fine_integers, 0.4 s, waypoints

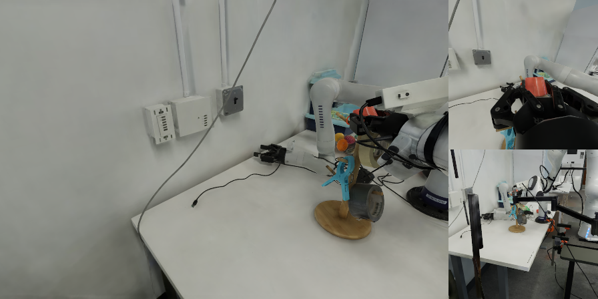R 628 -156 350, 79 -61 -10, -59 -79 14, 54. Camera 428 471 551, 70 -55 -45, -64 -77 -5
62799,-15596,35030,19448,-5155,16691,5425

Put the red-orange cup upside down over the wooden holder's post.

62797,-15593,34910,19448,-5155,16691,7974
